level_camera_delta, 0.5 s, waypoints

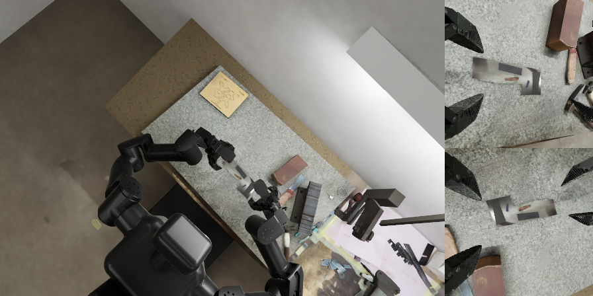R 189 1298 4, -11 95 30, 86 -7 51, 82. L 36 1331 153, 37 87 -31, -63 0 -78, 78. Camera 1407, 1 99 16, 100 -1 0

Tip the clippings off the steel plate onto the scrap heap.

R433564571482475498488 L410462577495483493501
